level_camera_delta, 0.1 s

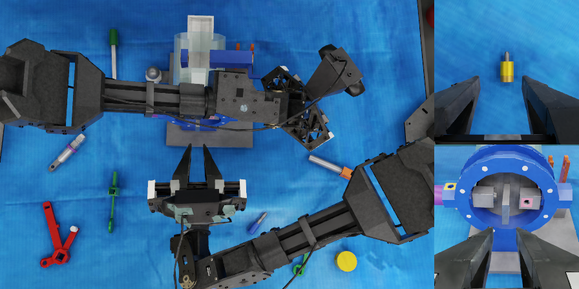R -16 689 136, -2 26 96, 100 2 2, 15. L 187 763 233, 44 86 26, 53 -1 -85, 29. Camera 809, 2 98 21, 100 -2 0

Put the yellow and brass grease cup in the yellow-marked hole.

R500500500500500500499 L499515495500500501499
